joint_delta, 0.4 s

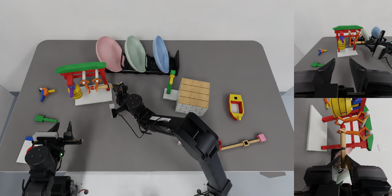R joints 47 125 73 43 6 -81, 433 132 128, 76 62 -19, 24 0 97, 17. L joints 0 13 22 -28 1 -1, 228 301 190, 94 1 -34, 1 -100 0, 39. Camera -3 -9 880, 45 -1 -89, 0 -100 1

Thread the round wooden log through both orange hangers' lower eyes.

R520521538475517499484 L500500500500500500501
